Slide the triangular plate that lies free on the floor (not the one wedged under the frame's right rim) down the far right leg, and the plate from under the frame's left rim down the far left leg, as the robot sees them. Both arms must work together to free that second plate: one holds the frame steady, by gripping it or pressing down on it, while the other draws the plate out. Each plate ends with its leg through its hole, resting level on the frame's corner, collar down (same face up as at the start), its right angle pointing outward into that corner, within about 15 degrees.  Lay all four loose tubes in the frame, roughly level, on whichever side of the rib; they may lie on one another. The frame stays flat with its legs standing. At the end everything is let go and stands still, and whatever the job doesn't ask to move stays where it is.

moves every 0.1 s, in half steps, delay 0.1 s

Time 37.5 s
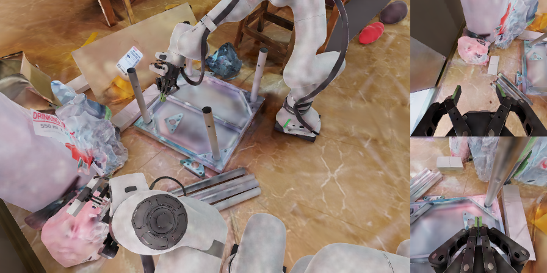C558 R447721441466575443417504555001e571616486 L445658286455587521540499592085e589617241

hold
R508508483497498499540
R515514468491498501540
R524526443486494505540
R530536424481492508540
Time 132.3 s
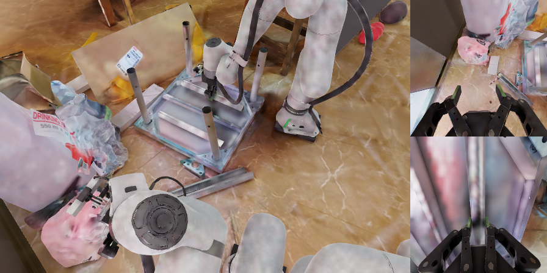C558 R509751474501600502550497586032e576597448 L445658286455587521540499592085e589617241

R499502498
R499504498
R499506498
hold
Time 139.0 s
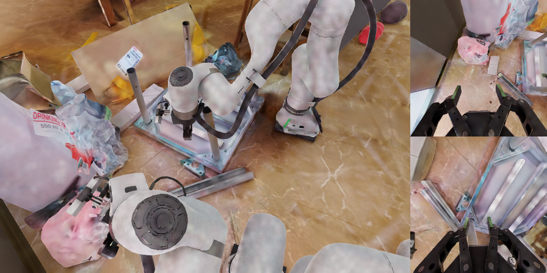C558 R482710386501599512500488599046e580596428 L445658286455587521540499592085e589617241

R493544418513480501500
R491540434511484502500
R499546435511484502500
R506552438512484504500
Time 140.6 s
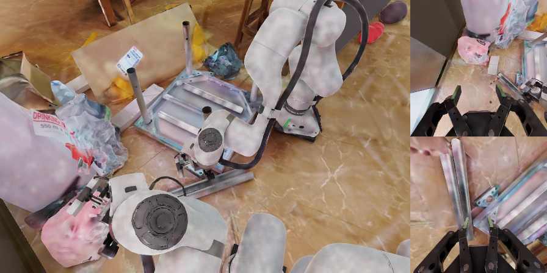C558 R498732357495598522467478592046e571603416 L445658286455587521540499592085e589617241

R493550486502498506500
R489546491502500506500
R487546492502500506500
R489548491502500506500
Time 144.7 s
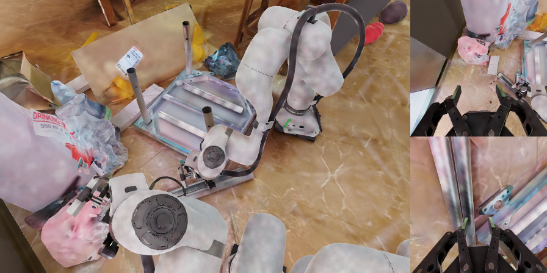C558 R499749357493597524466475590052e563610410 L445658286455587521540499592085e589617241

R493534486
R494534487
R494540487
R495546489
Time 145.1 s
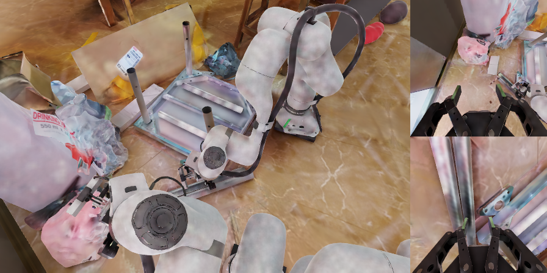C558 R499749356492597524466474590052e563611410 L445658286455587521540499592085e589617241

R495546489
R496552491
R496558491
R496558491
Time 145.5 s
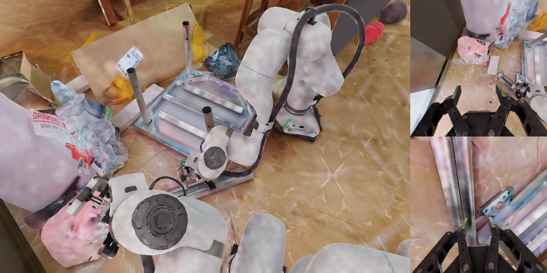C558 R498749356491597524466474590052e563611410 L445658286455587521540499592085e589617241

R497558492
R497558492
R497558492
R497558492
R497558492496504498460
R497558492496504498460
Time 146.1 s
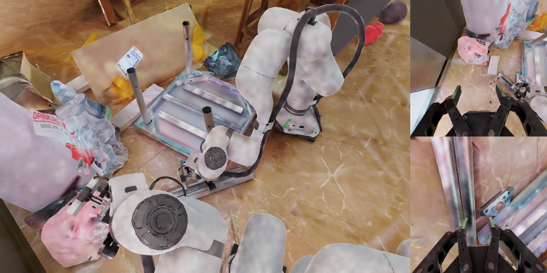C558 R498750355491597524466474590052e563611410 L445658286455587521540499592085e589617241

R498558494496504498460
R498558501498504497463
R500554507499504496478e473528489
R500552510499504496489
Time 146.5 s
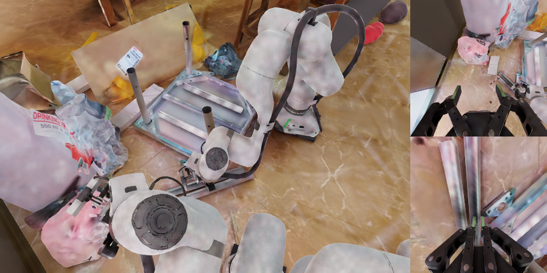C558 R498749353490597522466476591006e563611409 L445658286455587521540499592085e589617241

R499550513501504494500e474526491
R501550512501504494500
R501550509501504494500
R503550508501504494500
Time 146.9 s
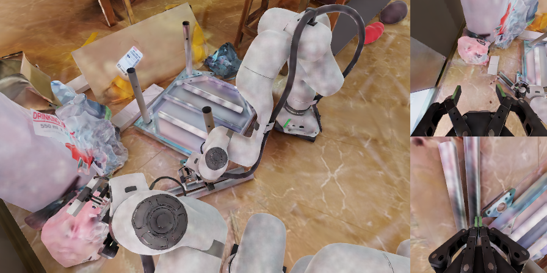C558 R498750353490597522466476591000e563611409 L445658286455587521540499592085e589617241

R503550508501502494500
R503550508
R503550508
R503550508
R503550508
R503550508
R503550508
R503550508
R503550508
R503550508
R503550508
R503550508501502494540
R503550508501502494540
R503550508501502494540
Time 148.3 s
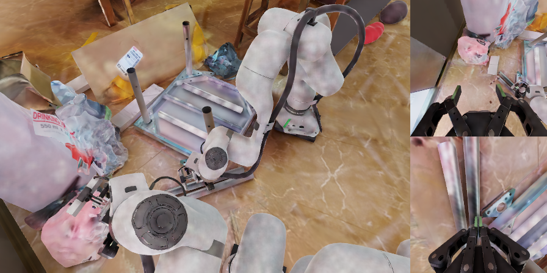C558 R498749354490597522467475591007e563611409 L445658286455587521540499592085e589617241

R507552500498502494536
R500500500500500500524
R500500500500500500512
hold
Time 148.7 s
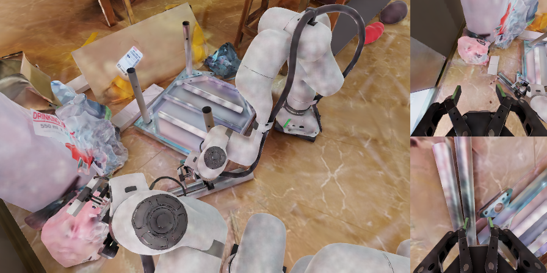C558 R497749355490597523467475591048e563611409 L445658286455587521540499592085e589617241

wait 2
R499482498
R499466498
R509456489494500499500
R521446481491500497500
R541458468483500490500
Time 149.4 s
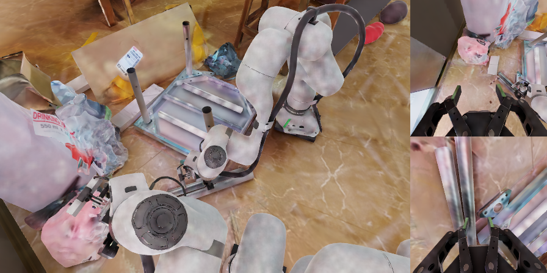C558 R496747354488597523467475591049e564610410 L445658286455587521540499592085e589617241

R560474460478500486500
R555486470481498486500
R551494472479498487500
R545496474479498487500
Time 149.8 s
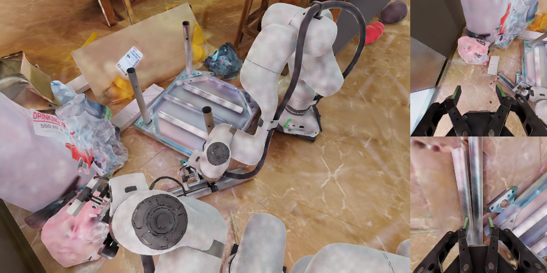C558 R501745349492598516467482593049e566608411 L445658286455587521540499592085e589617241

R543494474480500489500
R539490476482500491500
R530488484486500493500
R527486486487498492500
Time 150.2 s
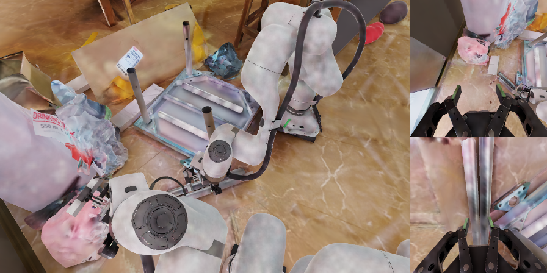C558 R505746345495599509466490594049e566608412 L445658286455587521540499592085e589617241

R525486488488498493500
R527486486487500492500
R529488485486500493500
R529488485486500493500
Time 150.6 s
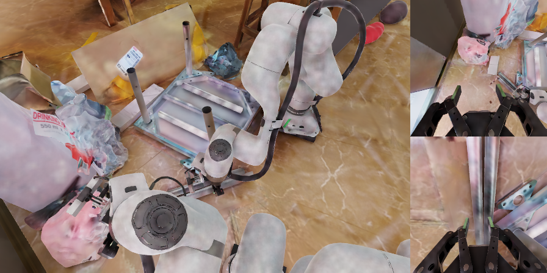C558 R508746343497600506466494594049e566608412 L445658286455587521540499592085e589617241

R524488489488500493500
R520486494492500496500
R517484496492498496500
R514484495493498497500
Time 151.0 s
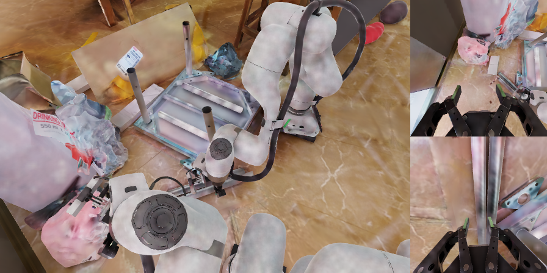C558 R509747342499600503466497594049e565607413 L445658286455587521540499592085e589617241

R513484498493500497500
R513484498493500497500
R510486500
R508488502
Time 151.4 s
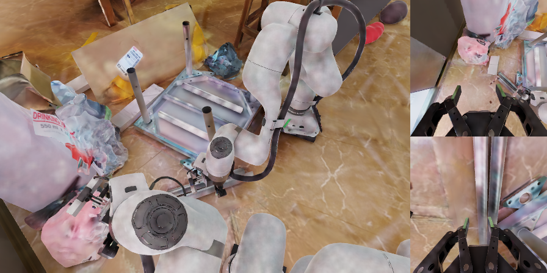C558 R510746341500600501466499594049e566607413 L445658286455587521540499592085e589617241

R504494502
hold
hold
R499504496
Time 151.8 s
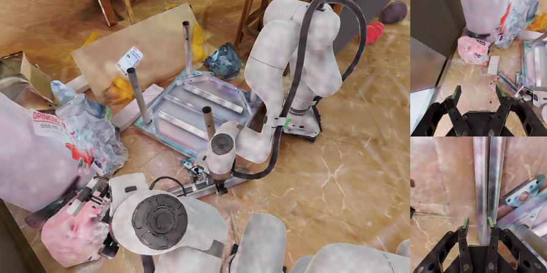C558 R511744342500600500466500594049e567606414 L445658286455587521540499592085e589617241

R498504497
R498502497
R498502497
R498502497
R498502497
R498502497
R498502497
R498502497
R498502497
R498502497
R498502497
R498502497
R498502497
R498502497
R499516496
R499530496
R499538496
R498540497
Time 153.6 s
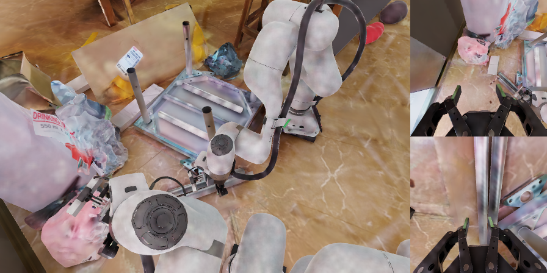C558 R511746341500600499466501594049e566607414 L445658286455587521540499592085e589617241

R494536499
R493530500
R492524503503498505500
R492522503504496507500
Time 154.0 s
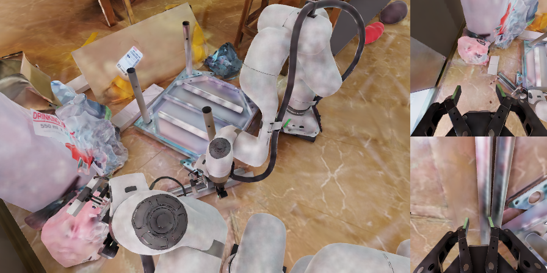C558 R512751341503600498466503594049e563609413 L445658286455587521540499592085e589617241

R492520503504496507500
R495526503504498507500
R495532503503498505500
R496538505
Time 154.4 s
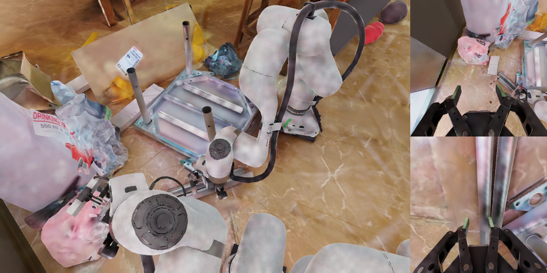C558 R512752341502600498465502594049e563610412 L445658286455587521540499592085e589617241

R496538505
R497544507
R499548506
R501548504
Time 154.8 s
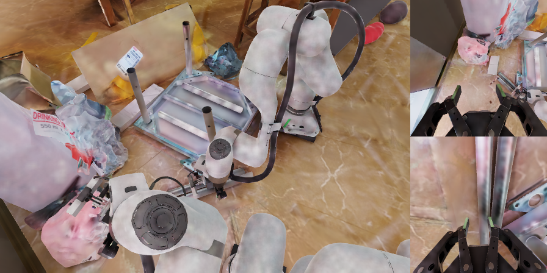C558 R511752341501600498465502594049e562610412 L445658286455587521540499592085e589617241

R502546503
R506544501
R503534498
R497516499505500504500
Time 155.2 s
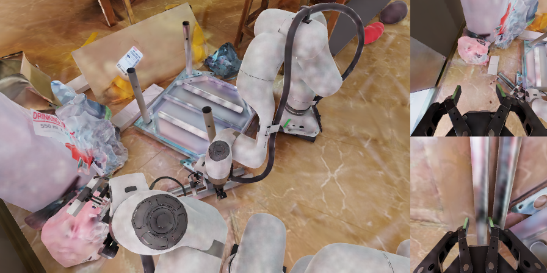C558 R512757341502600498465503594049e561612411 L445658286455587521540499592085e589617241

R494502499503502505500
R494494502
R498494504
R499496506
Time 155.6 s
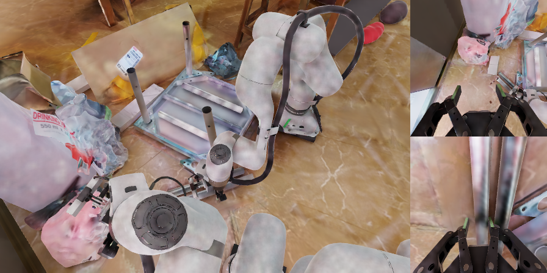C558 R511759341501600499465501594049e560613410 L445658286455587521540499592085e589617241

R501494504
R501494504
R502494503
R502494503
R502494503
R502496503
R502496503
R503498505
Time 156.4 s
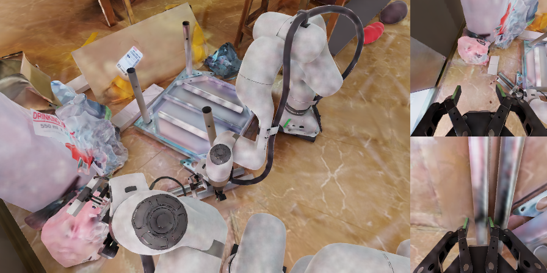C558 R511758341500600499466500594049e560613410 L445658286455587521540499592085e589617241

R503498505
R505500504
R505500504
R505500504
R502500503
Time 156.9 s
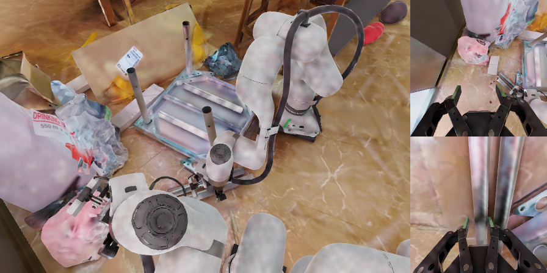C558 R511758341500600500465500594049e560613410 L445658286455587521540499592085e589617241

hold
hold
R500500500500500500460
R500500500500500500460
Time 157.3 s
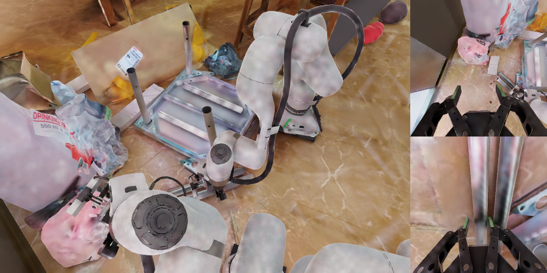C558 R511758341500600500465500594048e560613410 L445658286455587521540499592085e589617241

R500500500500500500460
R500500500500500500468
R500500500500500500469
R500500500500500500468
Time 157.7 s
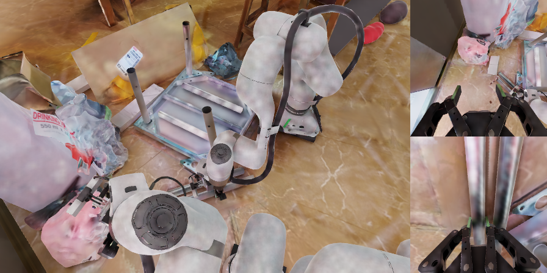C558 R511758341500600500465500594032e560613410 L445658286455587521540499592085e589617241

R500500500500500500468
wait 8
R501480502
R502458503
R508416509498496501490
R516378516498494501490
R528350527497490502490
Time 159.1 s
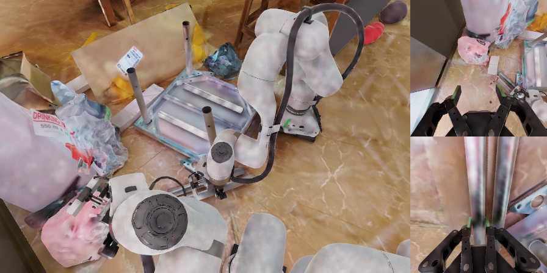C558 R511754341499600500465500594032e563610412 L445658286455587521540499592085e589617241

R537336540497486502490
R546334551496484505490
R553338556496482505490
R556344561496480508490
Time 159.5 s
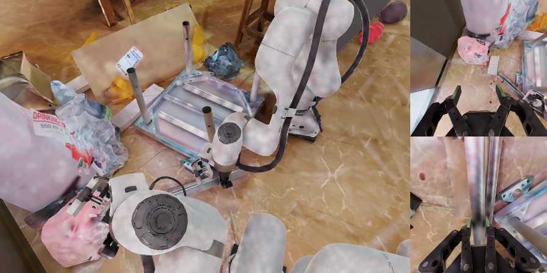C558 R515732345497600498460501592032e578599419 L445658286455587521540499592085e589617241

R559348562494478509490
R558350564494478509490
R557350566492478510490
R553350568492482510490
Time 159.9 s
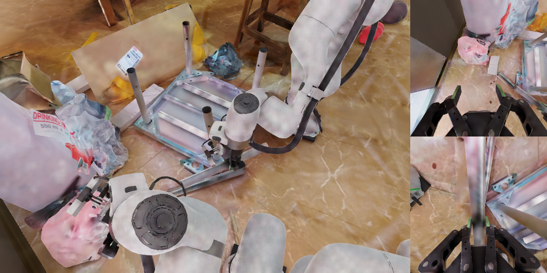C558 R523712354494600497452500588032e604591427 L445658286455587521540499592085e589617241

R549350568491484511490
R548352571490488510490
R547356572488490508490
R541362578489494505490
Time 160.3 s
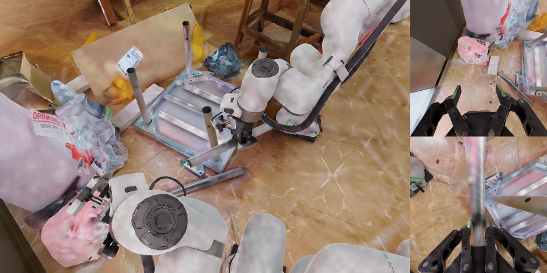C558 R528692367489599497448497585032e628592436 L445658286455587521540499592085e589617241

R536368582488498503490
R525380590487506502490
R516388598487512502490
R504410594490516500490e566536511
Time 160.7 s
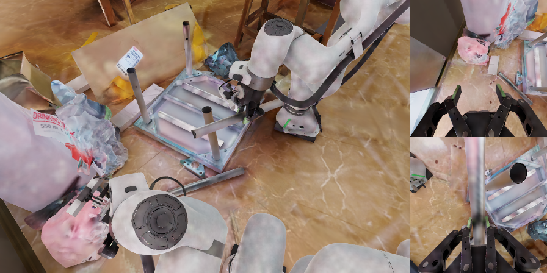C558 R532675383487599495452498588032e645598444 L445658286455587521540499592085e589617241

R491426593493518500490e549528494
R481440590496518501490
R481454561498512501490
R477458562498514501490
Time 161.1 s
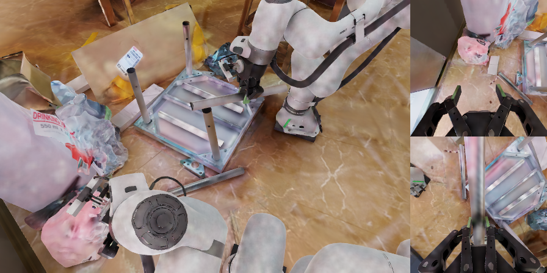C558 R533667397487599493464502593032e653603445 L445658286455587521540499592085e589617241

R473460564499518498490
R469458579499524498490
R474458558497518499490
R470464559497520499490
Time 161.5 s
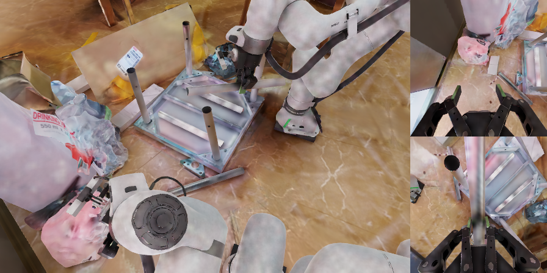C558 R530665408488599495474502597032e654603443 L445658286455587521540499592085e589617241

R468472563499524498490
R465478572499528498490
R459492579498530497490
R455506579498530497490
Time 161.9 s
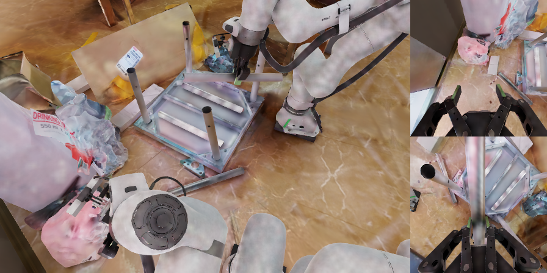C558 R527665419488599497488502599032e654603440 L445658286455587521540499592085e589617241

R451518577498530494490
R454514553498522497490
R449526549499520498490
R446534549499520498490
